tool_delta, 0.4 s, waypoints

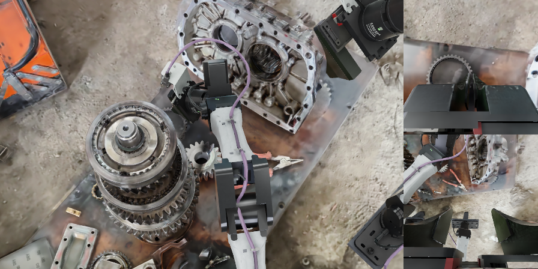R 250 630 414, -34 88 34, 70 0 71, 87. L -69 1019 503, -74 57 36, 46 4 88, 7. Camera 1049, 0 92 39, 100 0 0

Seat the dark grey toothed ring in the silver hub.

R500500500 L508504498500503498493
